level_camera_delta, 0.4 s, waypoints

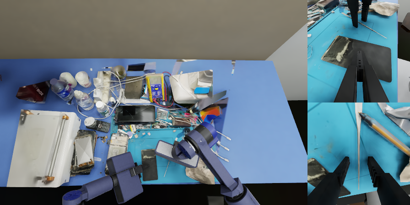R 99 712 35, 0 100 -1, 94 0 -35, 30. L -8 702 -5, 71 65 28, 37 0 -93, 0. Camera 726, 3 93 37, 100 -4 0

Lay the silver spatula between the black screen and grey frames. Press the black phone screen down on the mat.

R499500501500500500470 L499505499
